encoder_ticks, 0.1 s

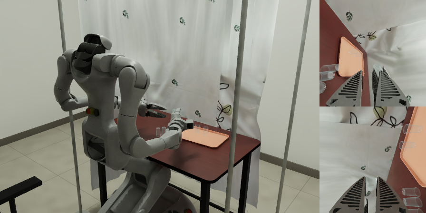R joints -105 -3 3 -105 89 -35 7, 544 -47 178, 84 54 -1, 0 -2 -100, 32. L joints 88 33 4 -93 -96 52 -14, 519 44 166, 52 -84 -16, -11 -25 96, 46. Camera -930 -1144 890, 72 61 -34, 65 -76 0
850,2012,2087,851,3057,1650,2130,32,3048,2421,2095,992,961,2643,1884,46

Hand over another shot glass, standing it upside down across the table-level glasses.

845,2013,2088,856,3057,1649,2141,31,3020,2343,2118,1103,895,2651,1852,48
